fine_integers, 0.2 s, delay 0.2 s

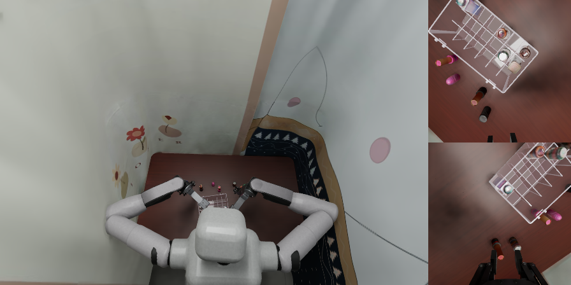R 343 -90 151, 20 17 -96, 54 80 26, 26. L 361 190 154, 27 -3 -96, -75 62 -23, 26. Camera -82 31 1380, 53 2 -85, 4 -100 0
34347,-9006,15062,8794,28447,3419,2616,36052,19032,15443,-12563,26195,-2087,2618

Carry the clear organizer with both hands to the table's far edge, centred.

33313,-6376,14647,4402,29402,2548,2495,34093,17254,14799,-8811,27555,-1384,2567
